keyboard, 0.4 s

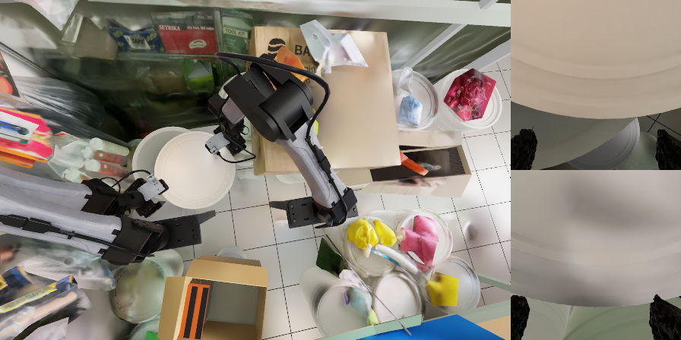R -55 754 224, -17 97 -15, -63 1 78, 79. L -321 748 23, 22 96 18, 62 1 -78, 79. Camera 564, 7 98 16, 100 -7 0

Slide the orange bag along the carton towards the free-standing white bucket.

R> d12 r32 s9 k2 e3 l4 L> d27 r31 s11 k5 q2 l9
